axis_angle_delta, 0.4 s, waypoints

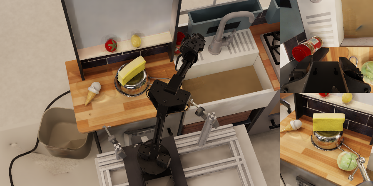R 332 -188 123, 37 5 -93, -92 14 -36, 48. Camera -360 126 1360, 42 -9 -90, -22 -98 0

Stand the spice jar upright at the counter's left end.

position: 3.2 -0.7 -0.8; rotation: 0.47 0.18 -0.86 0.9; gripper: 4.9
